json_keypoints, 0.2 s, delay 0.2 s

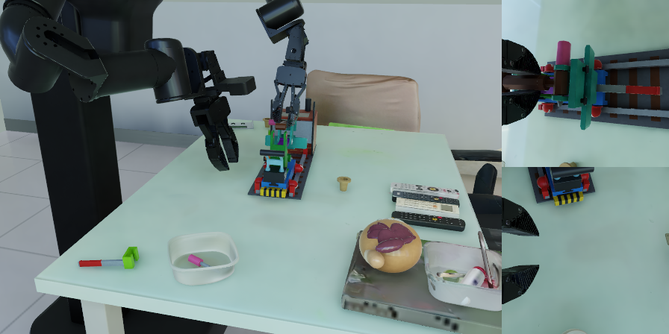R 299 -121 149, 26 9 -96, -19 -97 -14, 37. L 376 142 179, -7 -34 -94, 99 4 -9, 19. Camera 648 -1114 556, -26 89 -37, 96 28 0
{"right": {"points": [267.8, -131.8, 264.7, 304.2, -92.9, 153.5, 293.3, -148.5, 145.2]}, "left": {"points": [385.0, 183.4, 291.0, 395.6, 143.0, 176.8, 356.4, 141.4, 180.5]}}

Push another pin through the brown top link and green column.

{"right": {"points": [276.4, -180.5, 265.0, 306.6, -147.3, 150.0, 293.8, -203.6, 145.0]}, "left": {"points": [385.1, 183.4, 291.1, 386.1, 142.5, 177.9, 366.2, 141.7, 179.8]}}
